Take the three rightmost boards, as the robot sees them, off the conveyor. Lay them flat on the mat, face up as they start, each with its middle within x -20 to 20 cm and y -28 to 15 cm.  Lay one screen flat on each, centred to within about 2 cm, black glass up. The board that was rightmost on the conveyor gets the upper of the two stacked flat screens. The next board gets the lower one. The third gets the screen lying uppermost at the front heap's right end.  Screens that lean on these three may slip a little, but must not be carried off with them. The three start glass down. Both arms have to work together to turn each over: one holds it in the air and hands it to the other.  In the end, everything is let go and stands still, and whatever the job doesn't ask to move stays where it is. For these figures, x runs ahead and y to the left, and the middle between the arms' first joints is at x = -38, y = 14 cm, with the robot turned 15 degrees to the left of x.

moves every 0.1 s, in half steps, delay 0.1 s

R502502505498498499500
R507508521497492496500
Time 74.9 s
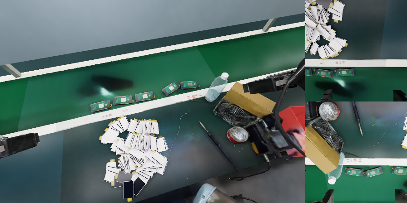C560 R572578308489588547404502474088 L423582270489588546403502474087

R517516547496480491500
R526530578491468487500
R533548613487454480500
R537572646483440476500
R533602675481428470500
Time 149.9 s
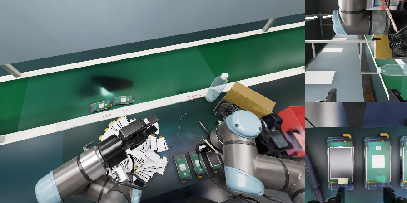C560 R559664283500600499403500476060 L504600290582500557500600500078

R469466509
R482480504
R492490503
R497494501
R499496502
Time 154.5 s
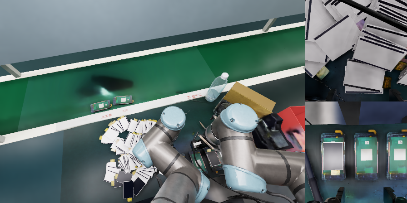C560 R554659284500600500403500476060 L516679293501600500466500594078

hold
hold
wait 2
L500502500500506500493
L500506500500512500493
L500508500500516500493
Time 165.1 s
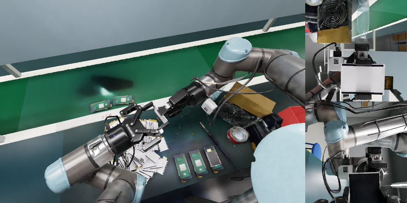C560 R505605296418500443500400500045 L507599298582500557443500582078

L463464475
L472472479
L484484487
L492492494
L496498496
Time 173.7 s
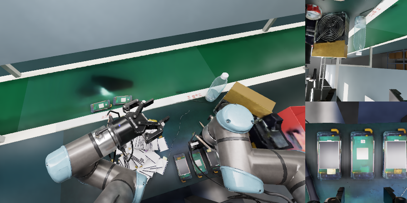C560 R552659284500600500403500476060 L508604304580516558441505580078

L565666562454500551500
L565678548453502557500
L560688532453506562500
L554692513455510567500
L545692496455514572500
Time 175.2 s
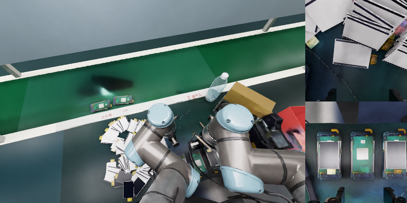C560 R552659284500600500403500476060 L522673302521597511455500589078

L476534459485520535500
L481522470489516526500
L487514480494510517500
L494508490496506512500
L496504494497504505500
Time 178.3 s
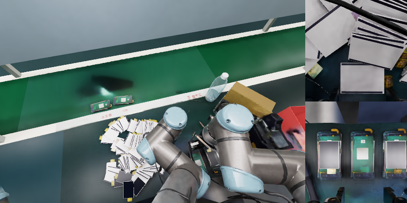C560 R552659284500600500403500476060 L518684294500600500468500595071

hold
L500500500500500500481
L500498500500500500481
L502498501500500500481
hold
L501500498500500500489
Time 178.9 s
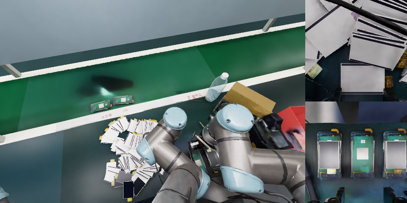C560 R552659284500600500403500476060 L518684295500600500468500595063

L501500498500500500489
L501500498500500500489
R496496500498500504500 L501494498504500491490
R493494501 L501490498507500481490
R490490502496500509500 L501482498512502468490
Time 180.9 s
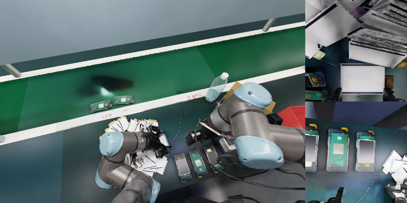C560 R542648287472595486409469472060 L519669295568570523467500595063

R438426521476490557500 L492376507516488468490
R436422521475490559500 L488372505517488466490
R436420521472488560500 L485370504518488464490
R436420521472488560500 L482370504518488464490
R436420524472488560500 L480370504518486464490
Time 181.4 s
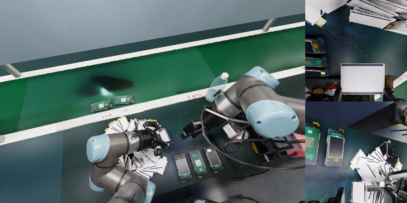C560 R534639289450582473422444473060 L518653296575558532462498593063

R436420524472490560500 L479368503518486464490
R436418524474490561500 L477368502520486465490
R436418524473490563500 L475368501521486463490
R436418524473490563500 L473368500521486463490
R436418524471488562500 L470368501519486462490
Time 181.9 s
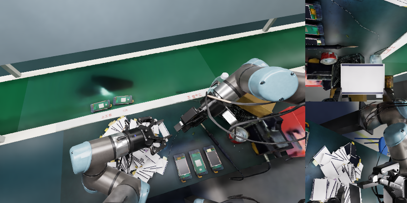C560 R524627292430558459445419479060 L515633297581540542455497589063

R436418524471488562500 L467368499519488462490
R436418524471488562500 L465368498518488464490
R439420523473490558500 L465374498518488464490
R442424522474490556500 L468380497520486465490
R449434521478492549500 L470394498519488467490
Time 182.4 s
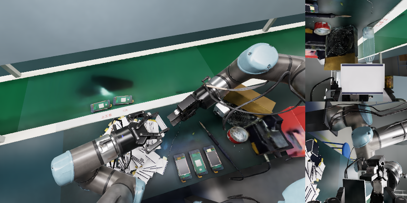C560 R514614295419523447478403491060 L509613297584518552448499585063

R455442518481492542500 L472408497518488469490
R469460513487496530500 L480434499512492477490
R479474510491498518500 L487458500508494484490
R488486505495498511500 L493476501504498491490
R494494504497500505500 L497488501
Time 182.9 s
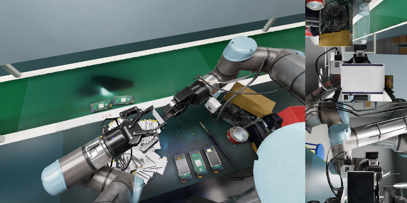C560 R508606298418502443498400499060 L506600296582502557443500582063

R496498503 L499494502
hold
hold
hold
R498500499 L502500501
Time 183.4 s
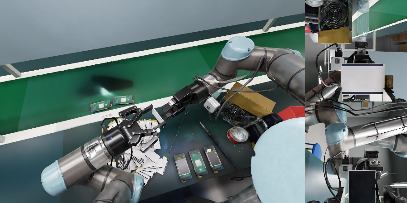C560 R508605298418500443500400500060 L506599297582500557443500582063

R496500498 L504500502
R496500496 L505500503
R494500495 L505500503
R494500495 L507500504
R495502493 L506500505
R495500493 L506500505
R495502493 L506502505
R495500493 L506502505
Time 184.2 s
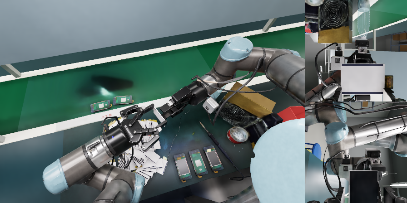C560 R507605297418500443500400500060 L507599297582500557443500582063

R493500492 L507502504
R495500493 L507502504
R496500496 L505500503
R497500496 L504500502
hold
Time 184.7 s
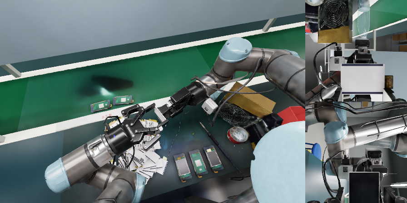C560 R506606297418500443500400500060 L507599298582500557443500582063

hold
hold
R499500497500500500474
R498500499500500500474
R500500500500500500474
hold
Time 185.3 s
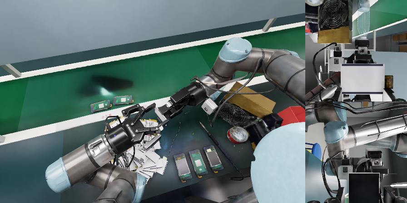C560 R506606296418500443500400500060 L508599298582500557443500582063

R500500500500500500488
R500500500500500500490
R500500500500500500490
R500500500500500500490 L500500500500500500515
L500500500500500500515
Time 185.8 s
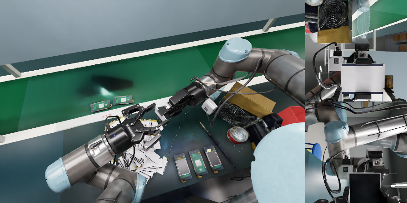C560 R505606296418500443500400500044 L508599298582500557443500582063

L496496498500500500515
L492492494500500500515
L475476483500500500506
L461460471
L463464475
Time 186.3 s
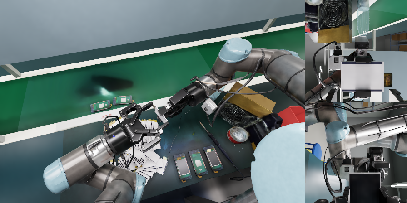C560 R505606296418500443500400500044 L507598297582500557443500582078

L472472479
L482482487
L490492493
L496496496
hold
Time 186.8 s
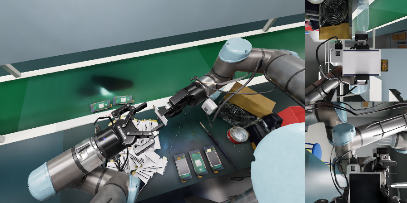C560 R505606296418500443500400500044 L503594295582500557443500582078

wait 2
R501502498
R504508488502496496490
R507518477504494493490
R513532460506490487490
R519546445511486483490
R524564429514482476490
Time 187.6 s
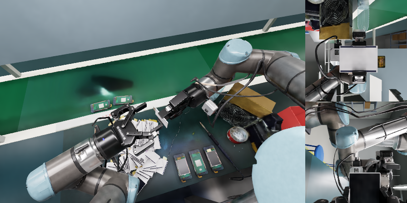C560 R506608294419503441498400498044 L503594294582500557443500582078

R531580420517480470490
R539596410521478463490
R545612406522478455490
R554626406526480448490
R560638411529482443490
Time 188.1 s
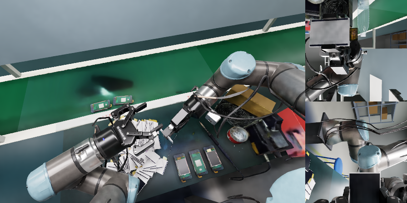C560 R510618284426518435485402490044 L503594294582500557443500582078

R568646418533486438490
R574652428536490433490
R580656439540496428490
R584656453542502425490
R589650466545510424490
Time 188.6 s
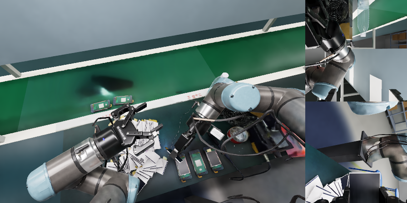C560 R520639271443549435457414472044 L503594294582500557443500582078

R593642479547516425490
R596632492550522427490
R596618501551526429490
R594604509552532432490
R591588514551534438490
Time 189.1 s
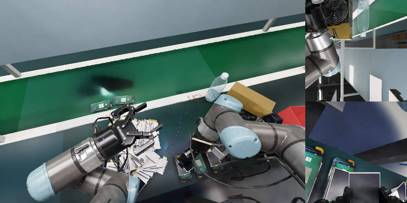C560 R535663267468584456425449459044 L503594294582500557443500582078

R588572517551536443490
R580558518549536451490
R573546519547536456490
R565534517543532463490
R555524514537530471490
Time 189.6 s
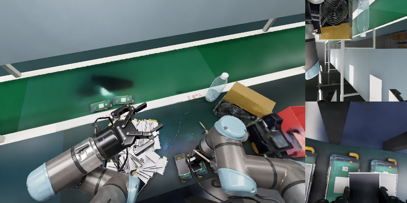C560 R547674269489598484408484465044 L503594294582500557443500582078

R544516511530524477490
R532510507521518484490
R520506505514512489490
R512504504507506495490
R506502501504504497490
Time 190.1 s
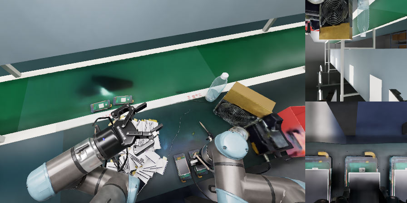C560 R554676271499600499403499475044 L503594294582500557443500582078

hold
hold
hold
hold
R500510500
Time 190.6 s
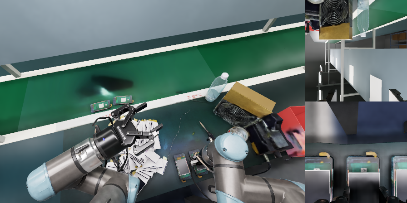C560 R554676271500600500403500476044 L503594294582500557443500582078

R500520500
R500522500
R500522500
R500516500
R498510499
R498506499
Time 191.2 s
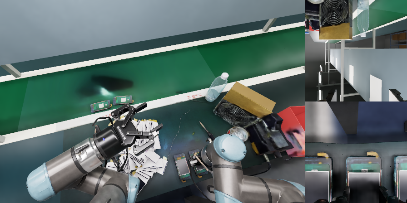C560 R554679271500600500403500476044 L503594294582500557443500582078

hold
R498502499500498500516
R498500499500498500516
R498498499500498500516
R500494500500498500516
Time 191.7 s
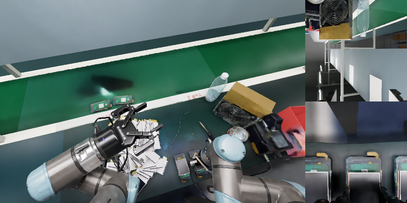C560 R554680271500600500403500476049 L503594294582500557443500582078

R499474506500500500507
R498452513
R496426522
R494408526
R495402529
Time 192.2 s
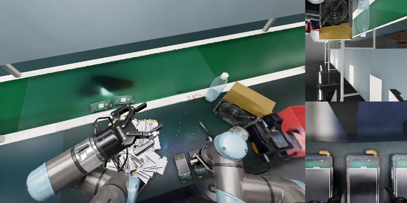C560 R554675272500600500403500476060 L503594294582500557443500582078

R495404529
R494414526
R495426524
R496448518
R498466513
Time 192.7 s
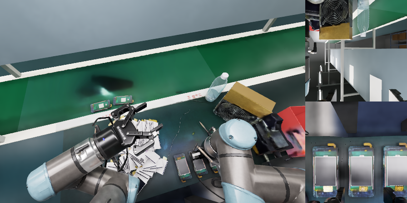C560 R553662276500600500403500476060 L503594294582500557443500582078

R499480506
R500488504
R501494503
R501496503
hold
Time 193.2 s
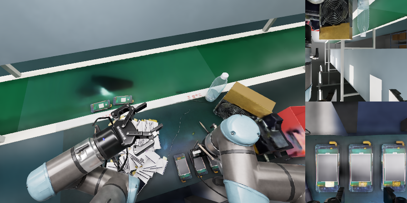C560 R553659277500600500403500476060 L503594294582500557443500582078

hold
hold
hold
hold
hold
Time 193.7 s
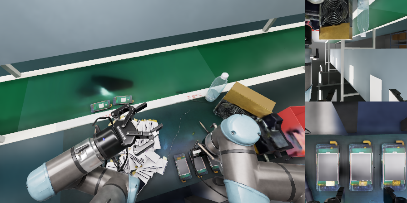C560 R553659277500600500403500476060 L503594294582500557443500582078

hold
hold
hold
hold
hold
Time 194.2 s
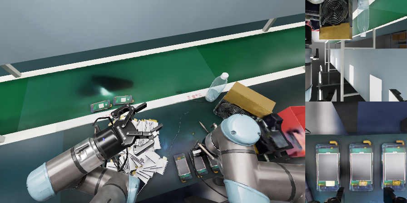C560 R553659277500600500403500476060 L503594294582500557443500582078

hold
hold
hold
hold
hold
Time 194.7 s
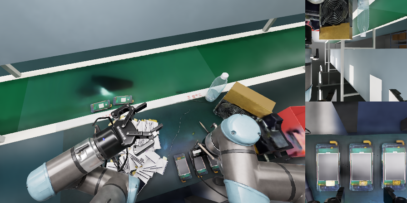C560 R553659277500600500403500476060 L503594294582500557443500582078

done
